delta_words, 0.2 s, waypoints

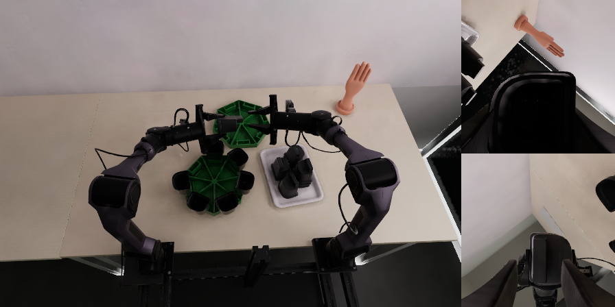R 68 744 567, -92 28 29, 6 79 -61, 37. L -37 762 555, 87 25 42, -7 -79 61, 60. Camera 1010, -1 86 50, 100 1 0

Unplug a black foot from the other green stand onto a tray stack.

R left 10 away 3 tipaway 0 open 1 L right 0 tipaway 0 close 14
